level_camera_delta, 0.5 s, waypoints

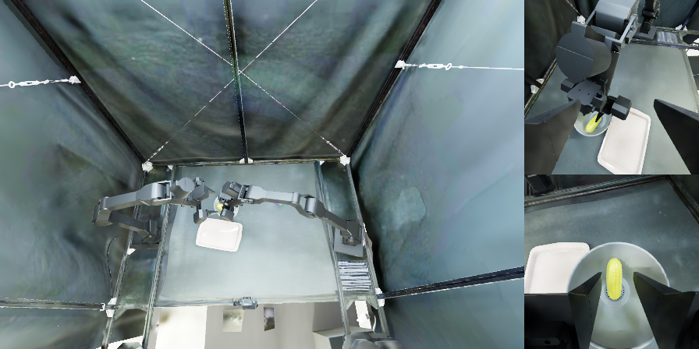R -190 1146 479, -62 77 15, 24 0 97, 38. L -205 962 407, 73 67 15, 21 0 -98, 86. Camera 1266, 0 87 49, 100 0 0

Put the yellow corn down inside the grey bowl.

R510473497500501499499 L500500500500500500500
